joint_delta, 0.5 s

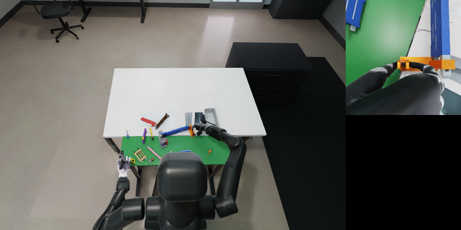R joints -81 -37 115 30 39 -3 1, 542 -158 37, -16 40 -90, 95 30 -4, 18, tips 2 93 166, 2 132 184, -10 96 122, -27 101 119, -48 106 117. L joints 13 41 -12 -33 -100 -24 28, 358 342 171, 71 -14 70, 70 29 -65, 21, tips -4 104 163, -3 145 171, 7 110 114, 24 113 115, 42 111 114. Camera -88 40 1249, 56 -3 -83, -4 -100 1

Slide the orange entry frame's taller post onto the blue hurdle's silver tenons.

R497503500488502511494482t500500500i500500500 L500500500500500500500504t500501500i500499500
